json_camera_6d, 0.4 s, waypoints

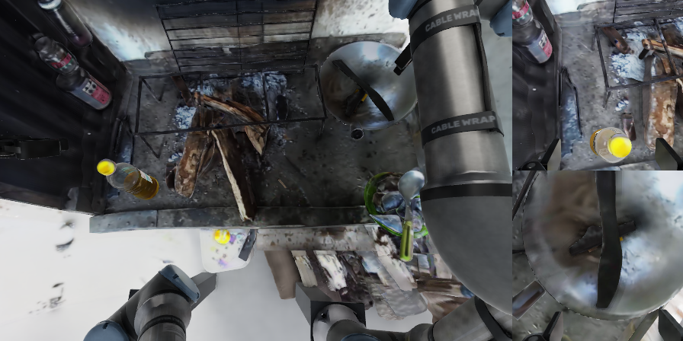R 415 -288 643, 3 29 96, 83 -54 14, 88. L -405 -54 452, 7 -19 98, 99 8 -5, 88. Camera 813, -3 -30 -95
{"right": {"position": [0.415, -0.288, 0.643], "rotation": [-0.561, -0.786, 0.259, 0.827, -0.543, 0.143], "gripper": 0.088}, "left": {"position": [-0.405, -0.054, 0.452], "rotation": [0.073, -0.979, -0.190, 0.995, 0.085, -0.055], "gripper": 0.088}}

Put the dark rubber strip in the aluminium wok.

{"done": true}
